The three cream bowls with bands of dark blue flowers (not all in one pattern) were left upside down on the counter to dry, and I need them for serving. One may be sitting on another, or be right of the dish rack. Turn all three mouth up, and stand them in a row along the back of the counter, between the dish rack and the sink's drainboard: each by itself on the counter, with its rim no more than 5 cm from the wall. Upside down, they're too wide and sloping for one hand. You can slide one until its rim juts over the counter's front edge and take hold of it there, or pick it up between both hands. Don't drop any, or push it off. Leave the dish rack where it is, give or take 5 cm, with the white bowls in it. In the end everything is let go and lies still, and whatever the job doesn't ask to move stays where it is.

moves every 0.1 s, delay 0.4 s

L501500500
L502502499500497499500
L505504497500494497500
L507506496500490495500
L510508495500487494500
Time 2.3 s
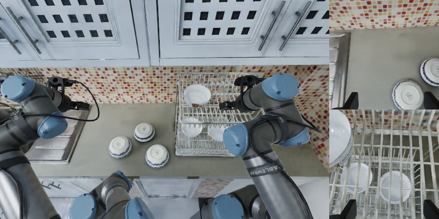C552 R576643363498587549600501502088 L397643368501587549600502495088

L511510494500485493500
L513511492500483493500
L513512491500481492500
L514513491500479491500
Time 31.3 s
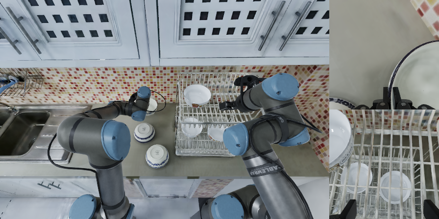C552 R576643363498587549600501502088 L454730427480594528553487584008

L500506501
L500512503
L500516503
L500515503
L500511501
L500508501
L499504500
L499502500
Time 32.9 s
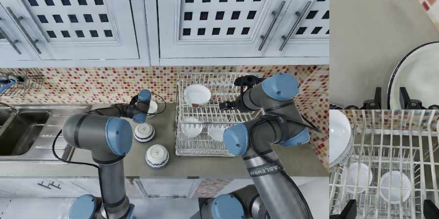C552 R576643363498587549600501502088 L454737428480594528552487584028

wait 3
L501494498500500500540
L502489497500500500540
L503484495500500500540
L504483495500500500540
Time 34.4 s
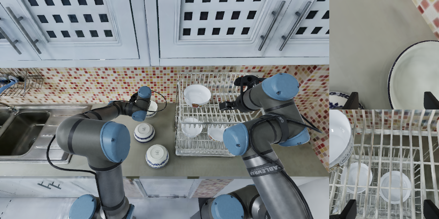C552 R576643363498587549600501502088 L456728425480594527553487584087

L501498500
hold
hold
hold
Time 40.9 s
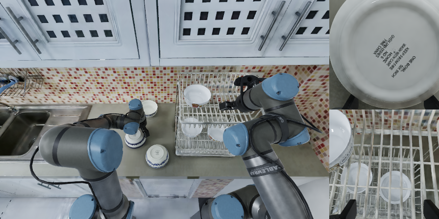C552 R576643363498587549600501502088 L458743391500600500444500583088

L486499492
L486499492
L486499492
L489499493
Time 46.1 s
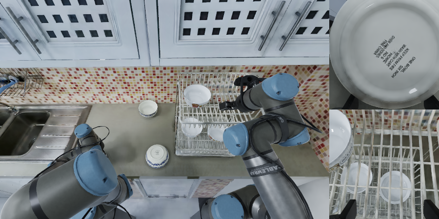C552 R576643363498587549600501502088 L397743350500600500444500583088

L489500492
L488500492
L486500490
L486500490
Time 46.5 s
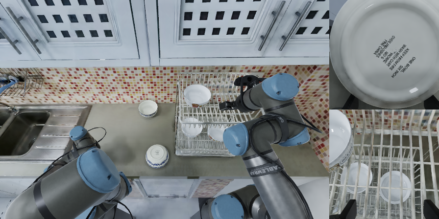C552 R576643363498587549600501502088 L393743347500600500444500583088

L486500490
L487500491
L486500491
L489500492
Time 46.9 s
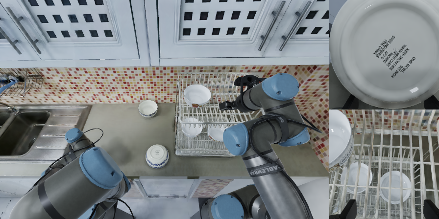C552 R576643363498587549600501502088 L388743344500600500444500583088

L489500492
L489500492
L486500491
L487500491
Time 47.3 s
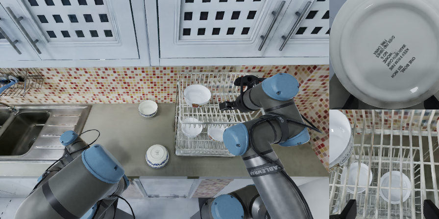C552 R576643363498587549600501502088 L384743341500600501444500583088

L491500493
L496500496
hold
L501494500
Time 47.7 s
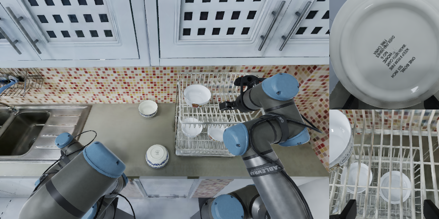C552 R576643363498587549600501502088 L379743337500600501444500583088

L503488501
L503483503
L504484503
L504484503
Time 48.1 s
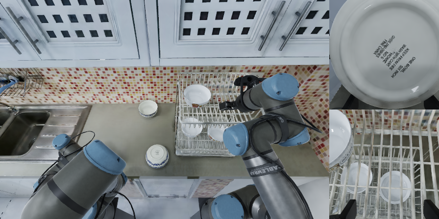C552 R576643363498587549600501502088 L377743336500600500444500583088

L504484503
L504483504
L504484504
L503489502
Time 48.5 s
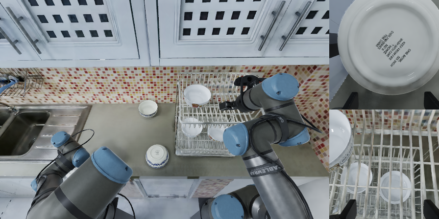C552 R576643363498587549600501502088 L378737337500600500444500583088

L501495501500500500460
L500499500500500500460
L500500501500500500460
L500500500500500500469
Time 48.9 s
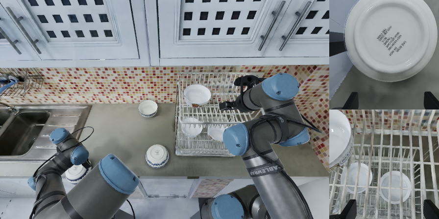C552 R576643363498587549600501502088 L380732338500600500444500583088

L500500500500500500484
L500499500500500500494
hold
hold
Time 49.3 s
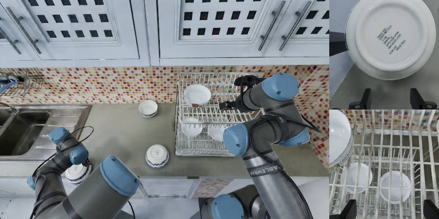C552 R576643363498587549600501502088 L380731338500600500444500583051

hold
hold
hold
hold
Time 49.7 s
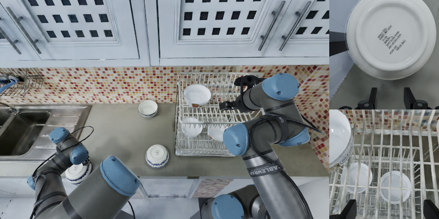C552 R576643363498587549600501502088 L380731338500600500444500583040

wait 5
L498499501500498499500
L493494504500495496500
L486488507500489492500
L478480510500483487500
L471474511500478483500
L464467512500474480500
L457460510501470478500
L451455508501467477500
L446451505502466476500
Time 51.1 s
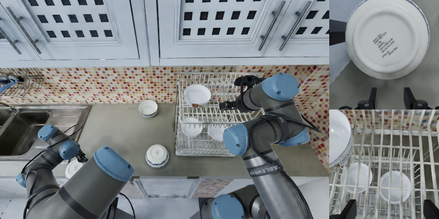C552 R576643363498587549600501502088 L374726340512599501432507573040

L444450502502466476500
L443449497503467477500
L444451493503469479500
L447455491503472481500
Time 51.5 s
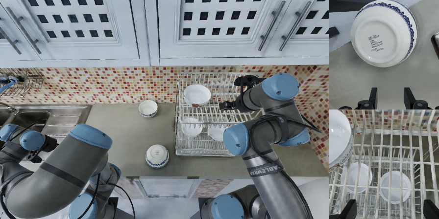C552 R576643363498587549600501502088 L358710344537592513414528543040

L454462490503476484500
L464471490503482488500
L478483493502489493500
L490493497501495497500
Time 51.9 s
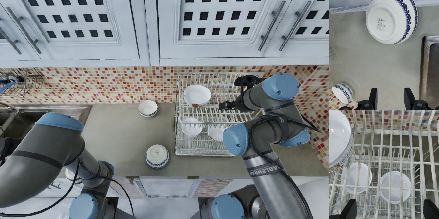C552 R576643363498587549600501502088 L338692342552578535415552509040

L498499499
hold
hold
hold
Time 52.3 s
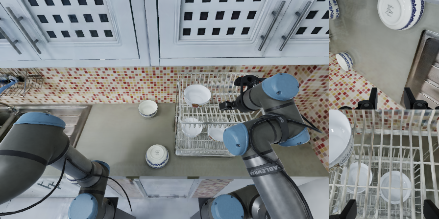C552 R576643363498587549600501502088 L326682339553569549423563494040

hold
L499504499500501499500
L497513495501501496500
L494526489502502491500
L493540482503502487500
L494551476505502483500
L497560472507502480500
L502565468511502477500
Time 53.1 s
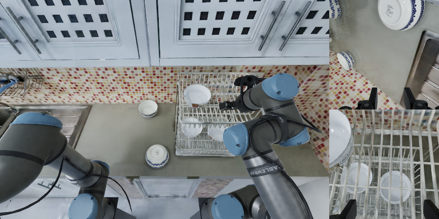C552 R576643363498587549600501502088 L325684338555567549425566494040

L508568467514502475500
L515568465517500473500
L522565467519499472500
L529560468522496472500
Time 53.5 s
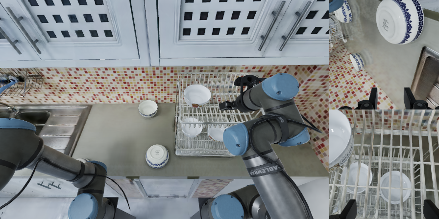C552 R576643363498587549600501502088 L323703329570549552441581502040

L534553471524494473500
L537545475526492474500
L538538479527490475500
L537531483527488476500
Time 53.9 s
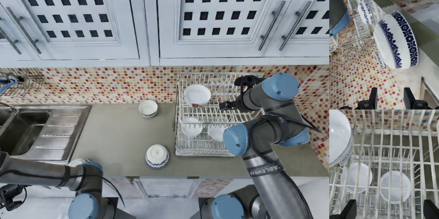C552 R576643363498587549600501502088 L330728317580511559471593522040

L535523486526486478500
L532517489524486480500
L528512491522486482500
L524509493519487485500
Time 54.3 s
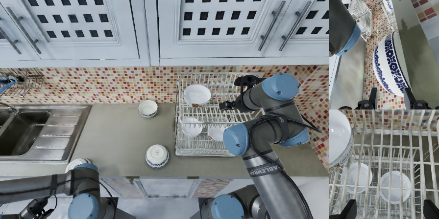C552 R576643363498587549600501502088 L343744308569465563496586551040

L519505495516489488500
L514503497511492491500
L508502499507495494500
L504501499503497497500
